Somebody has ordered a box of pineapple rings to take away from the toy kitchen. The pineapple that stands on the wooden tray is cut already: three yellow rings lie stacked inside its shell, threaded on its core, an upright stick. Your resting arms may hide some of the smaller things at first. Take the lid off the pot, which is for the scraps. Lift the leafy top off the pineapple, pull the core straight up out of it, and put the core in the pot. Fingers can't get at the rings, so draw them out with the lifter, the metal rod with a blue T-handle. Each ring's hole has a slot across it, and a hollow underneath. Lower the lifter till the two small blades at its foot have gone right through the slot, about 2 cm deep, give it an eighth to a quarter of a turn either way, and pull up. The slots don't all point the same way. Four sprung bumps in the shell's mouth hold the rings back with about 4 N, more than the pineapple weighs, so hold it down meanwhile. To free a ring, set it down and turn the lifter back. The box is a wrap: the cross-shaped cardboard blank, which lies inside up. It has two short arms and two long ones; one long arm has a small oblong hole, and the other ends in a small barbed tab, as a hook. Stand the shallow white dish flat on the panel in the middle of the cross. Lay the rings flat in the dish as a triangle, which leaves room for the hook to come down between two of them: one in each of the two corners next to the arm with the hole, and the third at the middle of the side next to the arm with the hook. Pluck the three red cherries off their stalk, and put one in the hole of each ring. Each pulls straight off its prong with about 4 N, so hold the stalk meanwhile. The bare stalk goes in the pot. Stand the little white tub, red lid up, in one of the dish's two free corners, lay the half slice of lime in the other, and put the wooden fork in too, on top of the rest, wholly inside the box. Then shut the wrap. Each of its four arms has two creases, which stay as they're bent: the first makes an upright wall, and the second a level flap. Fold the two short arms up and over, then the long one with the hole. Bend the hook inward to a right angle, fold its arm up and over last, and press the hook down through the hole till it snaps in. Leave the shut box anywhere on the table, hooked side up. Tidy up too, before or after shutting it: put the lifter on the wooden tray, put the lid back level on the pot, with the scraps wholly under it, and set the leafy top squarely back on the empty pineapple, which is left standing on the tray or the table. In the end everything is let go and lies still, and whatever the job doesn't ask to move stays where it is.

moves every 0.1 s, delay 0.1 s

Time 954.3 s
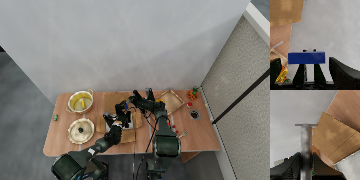C556 R493707375433547557532588465016 L489703360528528592470412536077

L499499505
L498499503
L498499502
L498499501
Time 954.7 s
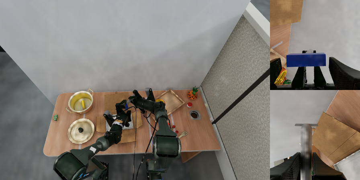C556 R493707375433547557532588465016 L490703361528528592470412536077

L498499501500499499463
L498499501500499500463
L499499500500499500476
L499501499500500500485
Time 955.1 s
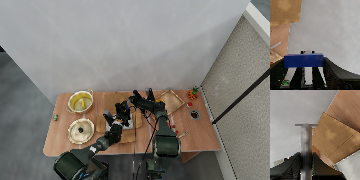C556 R493707375433547557532588465016 L489702361528527592469412535056

L500501499500500500485
L499501499500500500485
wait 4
R500500500499500500524
R500500500500500500524
R500500500500500500516
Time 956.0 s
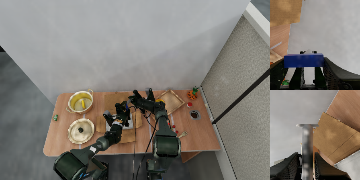C556 R493707375433547557532588465030 L489703361527528592469412536056

L501497501
L501496502
L501496502
L501497501
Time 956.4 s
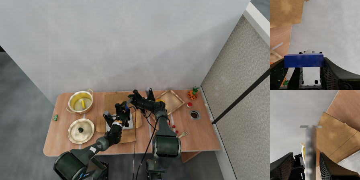C556 R493707375433547557532588465039 L489704361527528592470412536056

R509495491500500498500 L501497501
R518489482 L501497501
R525493479501503491540 L501497501
R526501480502504484540 L501498501
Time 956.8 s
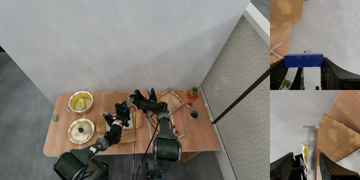C556 R497704373434547558533588466046 L489703361527528592469412536056

R523510485503506479540
R523515491504507476526
R523517495505508476513
R522517496506507476500
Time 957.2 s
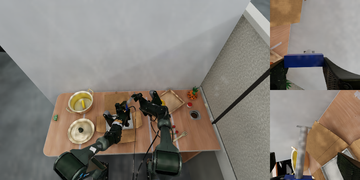C556 R504706368449557564551580469098 L489703361527528592469412536056

R522517497507507475500
R522516497508506475500
R523516497508506475500
R524515497508505475500
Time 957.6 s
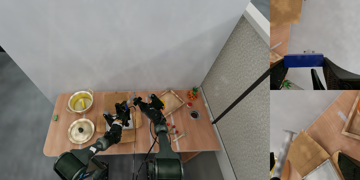C556 R509710367466562571567569472098 L489703361528528592469412536056

R524514497509504475500
R524513497510503475500
R524512497511502475500
R524511497512502476500
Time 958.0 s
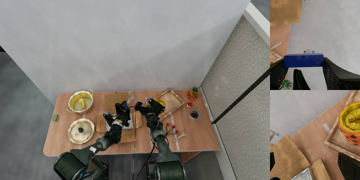C556 R517717365486562577583549475098 L489703361528528592469412536056

R524510497512501475500
R524510497512499475500
R525512497512498474500
R524515497511498475500
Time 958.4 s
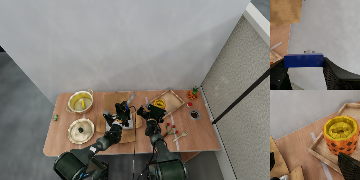C556 R525721363501554584594528480098 L489703361528528592469412536056

R525516496510497477500
R523514496509498480500
R520511497508498484500
R512506499507498490500
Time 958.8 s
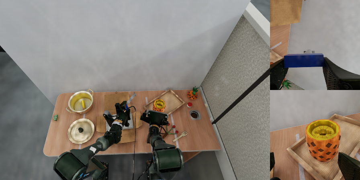C556 R533727361512546588598507483098 L489703361528528592469412536056

R510504499506498494500
R508504498505499496500
R507505498504499497500
R505504498503499498500
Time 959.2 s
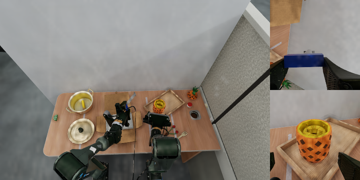C556 R537729361514542590599501484098 L489703361528528592469412536056

R505503498503499498500
R504504498503499498500
R504504498503499499500
R503503498503499499500
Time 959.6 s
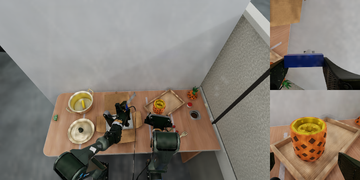C556 R540731360516540590599499483098 L489703361528528592469412536056

R501501499503498500500
hold
R497499499
R496499499
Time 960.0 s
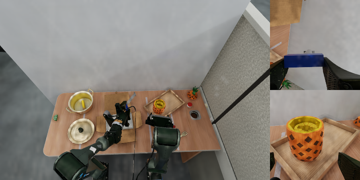C556 R541732360515539591599498484098 L489703361528528592469412536056

R497499499
R497499499
hold
hold
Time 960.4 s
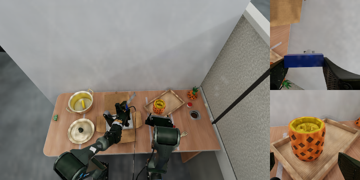C556 R540731360514538591599499485098 L489703361528528592469412536056

hold
hold
R502505510
R503509520
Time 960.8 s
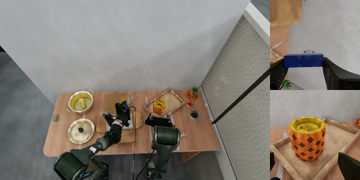C556 R540732360514539591599499485098 L489703361528528592469412536056

R505510530
R505507532
R505505528
R504504523
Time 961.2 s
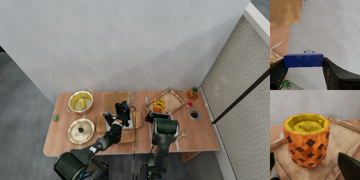C556 R541737369514539591599499485098 L489703361528528592469412536056

R504503520
R504503517
R503502515
R503502512
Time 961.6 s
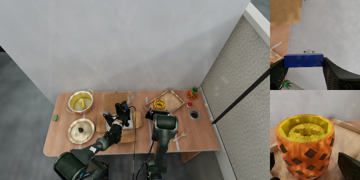C556 R542738374514538591599499485098 L489703361528528592469412536056

R503501511
R503502511
R503502511
R502502510
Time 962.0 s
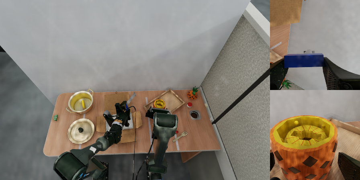C556 R542739377514538592599499485098 L489703361528528592469412536056

R502502507
R501501504
R501500503
R501500503
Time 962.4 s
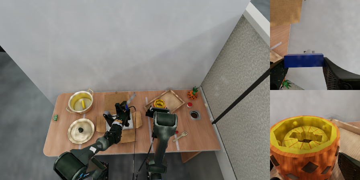C556 R542739378514538592599499485098 L489703361528528592469412536056

R501500503500500500461
R501500503500500500461
R501500502500500500475
R501500502500500500479
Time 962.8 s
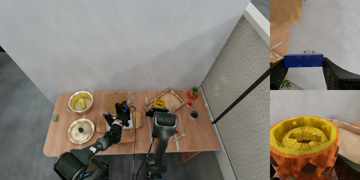C556 R542739378514538592599499485082 L489703361528528592469412536056

R501500501500500500479
R501500501500500500479
hold
hold
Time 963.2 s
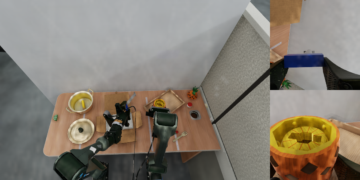C556 R542739379514538592599499485082 L489703361528528592469412536056

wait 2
R499487501500499498490 L502498500500502504490
R499473502500497497490 L504497501500504507490
R497469505502491493490 L508495502501508513490
R496465511505485489490 L509494502501510517490
R494470515508481486490 L511493501503512520490
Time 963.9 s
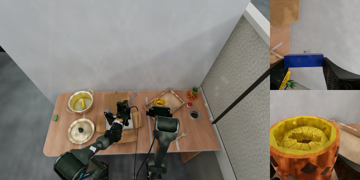C556 R542735379509541591600495492082 L491702362530530590482409537056

R492474516508479485490 L511492501503513521490
R491477516508479484490 L511492501504514521490
R491479516508479484490 L511491501504514521490
R491482515508479485490 L511491501504514521490
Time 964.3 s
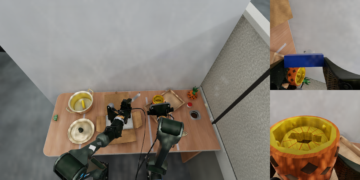C556 R540731383495536593598483512082 L495700363536534587505406535056

R491484514507479485490 L511491501504514521490
R491485514507479486490 L510492500504514521490
R491484514508479486490 L510493500504515521490
R491485513507479486490 L510494500504515520490
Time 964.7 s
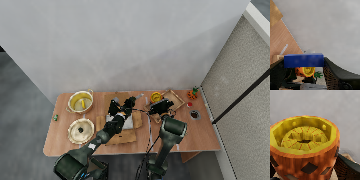C556 R538729388477534591587466535082 L499697364541540582535410526056

R491485513507479486490 L510495501504514520490
R491485513507480486490 L510496501504515520490
R492486512506480487490 L510497501504515521490
R493487510505483489490 L510497501504515521490
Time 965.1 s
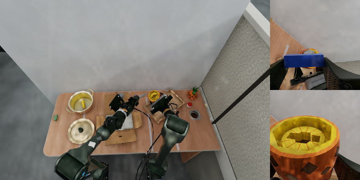C556 R535726392461534586570451551082 L503694365546545577557419514056

R493488508505486492490 L509497501504515520490
R495490505504491496490 L509497500504515520490
R496490503503496499490 L509497500504516519490
R497490502503498501490 L509497500504516519490
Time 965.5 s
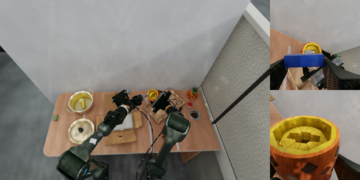C556 R534726393454536581559445558082 L506692366548551571574433498056

R497489502503499501490 L509496501505516519490
R498489502503499501490 L509496500504516518490
R498489502503500502490 L508496500505516518490
R498490502503500501490 L508497500505516518490
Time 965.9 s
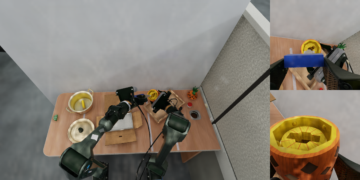C556 R534726393454537581559445559082 L509690367550556566583448482056

R498491502503500501490 L507497500504515517490
R498492501503500501490 L505498499503512513490
R499493501 L505499498502511511490
R499496501 L505498499502511511490
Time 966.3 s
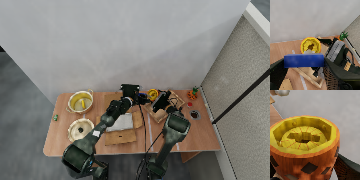C556 R534724393453534581560444558082 L511689368550561561587465464056

L505498499502510510490
L505498498502510510490
L504499498502510509490
L503500497501507506490
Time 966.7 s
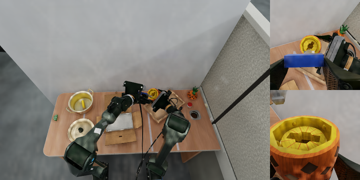C556 R534724394454533582560444557082 L512688368550565558585476454056

L502501497500504503490
L501501497
L501501497
L501501497
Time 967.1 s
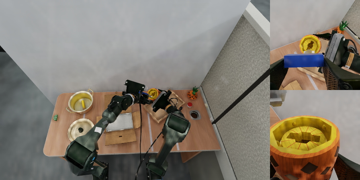C556 R534724394454533582560444557082 L512688368550565557584479451056

L501501497
L501501497
L501500498
hold
hold
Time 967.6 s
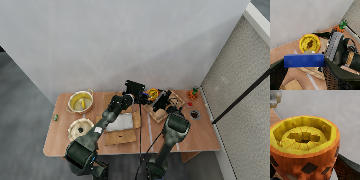C556 R534724394454534582560444557082 L512688368550566556584478451056

hold
hold
L501500500497496499490
L501500501495493497490
L501500503492486494490
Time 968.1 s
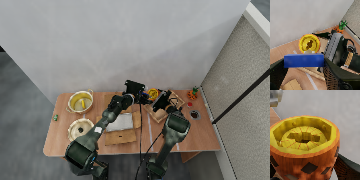C556 R534724393454534582560444557082 L513688368549567556585476454056

L502501504491483493490
L503501504490480492490
L503502505489479492490
L503502505489479492490
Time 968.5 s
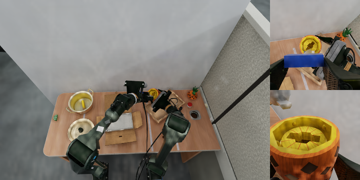C556 R534724393454534582560444557082 L514688369543569559590465475056

L502502506489479492490
L502501505489479492490
L502501505489479491490
L502501505489479491490
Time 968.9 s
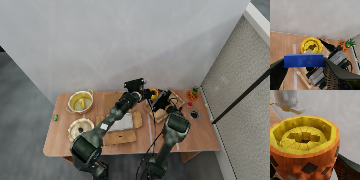C556 R534724393454534582560444557082 L515688371537572559590455498056

L502501505489479492490
L502502505489479492490
L502502505489479492490
L502504505491481494490
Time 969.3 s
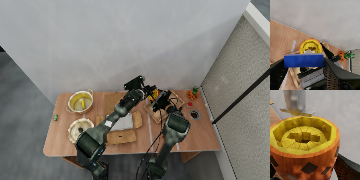C556 R534724393454534582560444557082 L517687373530576558580447528056

L503506505493484495490
L503509505496490498490
L503509505498495500490
L503508504
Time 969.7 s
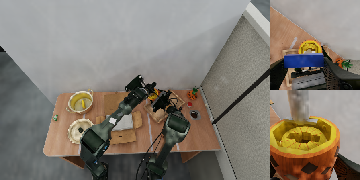C556 R534724393454534582560444557082 L519690375526578557573446542056

L502508504
L503507504
L503506504
L503504504
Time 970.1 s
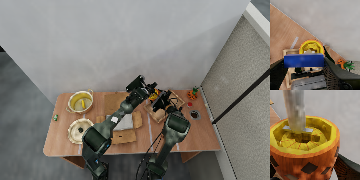C556 R534724393454534582560444557082 L519692375524579556573447543056

L502501503
L501500502
hold
hold
hold
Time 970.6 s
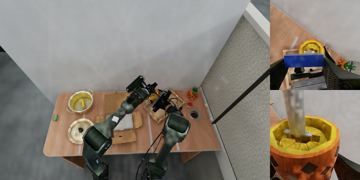C556 R534724393454534582560444557082 L519692376524579556573447543056

hold
hold
hold
L499502499
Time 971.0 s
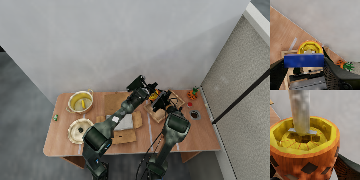C556 R534724393454534582560444557082 L520692376524578557573446542056

L499502499
hold
hold
hold
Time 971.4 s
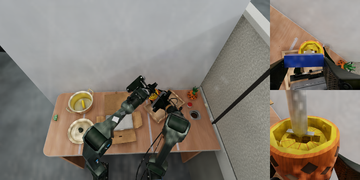C556 R534724393454534582560444557082 L520693376524578557573447542056

L501499500
L503499500
L504499500
L504499501
L503498501
L502498501
L501498501
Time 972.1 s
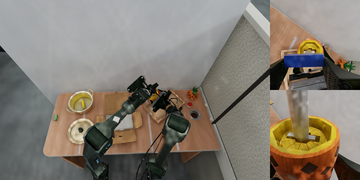C556 R534724393454534582560444557082 L521693376524578557573447542056

L500498501
L501499502
L501501502
L502504502
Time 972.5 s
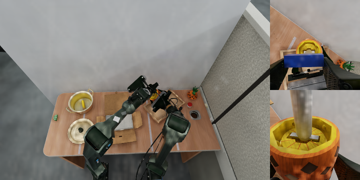C556 R534724393454534582560444557082 L521693376525578557573446542056

L502506502
L503507503
L504507503
L504506503
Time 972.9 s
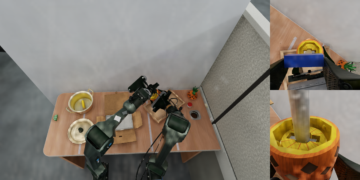C556 R534724393454534582560444557082 L522695377524579557573447543056

L504506503
L504507503
L503506502
L502505501
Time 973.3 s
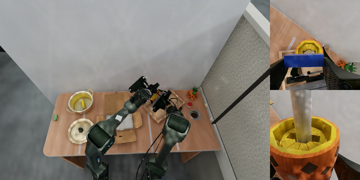C556 R534724393454534582560444557082 L523696378524579557573447543056

L501503500
L501503500
L501503500
L500503500
L500502499
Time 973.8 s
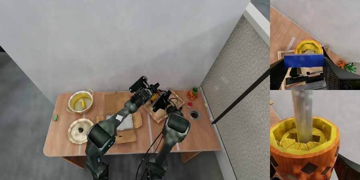C556 R534724393454534582560444557082 L523697378524578557573446543056

hold
hold
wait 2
L500500500502504501490
L500500500504507503490
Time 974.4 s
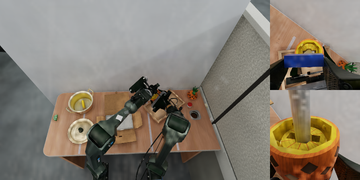C556 R534724393454534582560444557082 L523697378524578557573447542056

L499499500507513505490
L498496500510516507490
L498495500511519508490
L498496500511519508490
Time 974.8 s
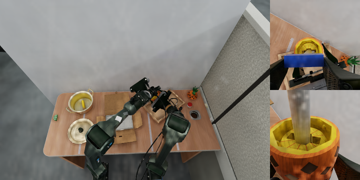C556 R534724393454534582560444557082 L524698378528575559583450524056

L498496500511520508490
L498496499511520508490
L498496499511520508490
L498497499511519508490
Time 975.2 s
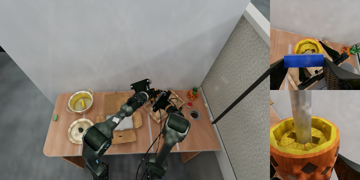C556 R534724393454534582560444557082 L523699378534572560590456502056

L498497500510519508490
L498496500510519508490
L498496500510520508490
L498496499511520508490
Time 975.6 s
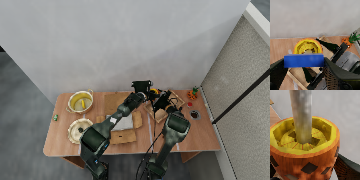C556 R534724393454534582560444557082 L523699378542569559591468474056

L498497499509517507490
L499497499508513506490
L499496499504508503490
L499496499502504501490
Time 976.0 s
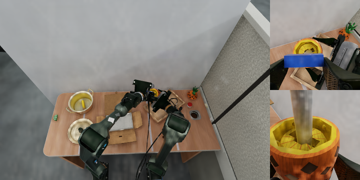C556 R534724393454534582560444557082 L522699378546568557587478456056

L495490496
L491484493
L488477490
L486474489
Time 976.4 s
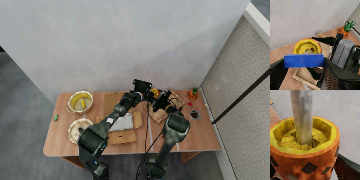C556 R534724393454534582560444557082 L521696376547567557586478455056

L485471488
L484469487
R502501500 L489475490
R502500500 L494483494
